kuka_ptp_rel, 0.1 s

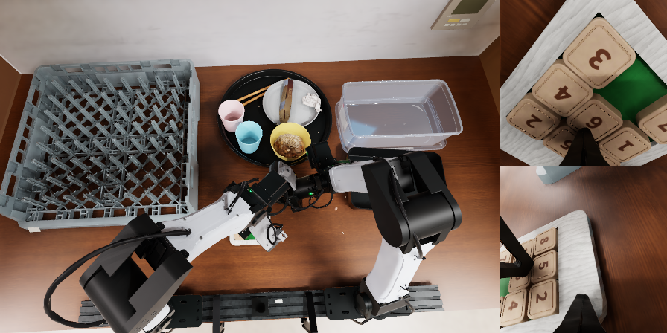R joints 13 117 48 -9 -60 -46, 272 -31 22, -10 87 -48, 88 -14 -45, 0. L joints -47 103 56 -38 -5 89, 218 25 26, 10 -1 -99, -67 74 -7, 0. Camera 68 25 794, 37 -1 -93, -5 -100 -1

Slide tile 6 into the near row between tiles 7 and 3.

R: PTP_REL {A1 0.00, A2 0.08, A3 -0.01, A4 0.08, A5 0.00, A6 0.00}
L: PTP_REL {A1 -0.48, A2 -0.05, A3 0.10, A4 -0.50, A5 -0.10, A6 -0.03}
